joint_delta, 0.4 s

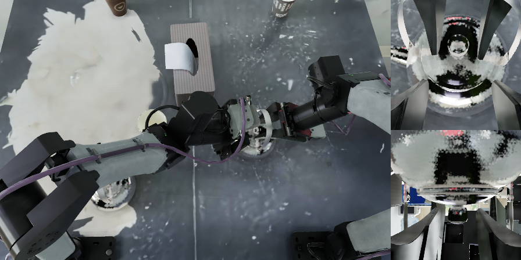R joints 6 100 58 -47 -39 93, 275 -145 89, -6 63 -78, -100 -7 1, 34. L joints -49 109 55 26 26 13, 266 -103 76, 19 -89 -42, -98 -21 1, 60. Camera 45 19 728, 34 -1 -94, -2 -100 0

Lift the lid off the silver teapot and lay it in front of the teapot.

R500501501504497496499 L501505501502502501500
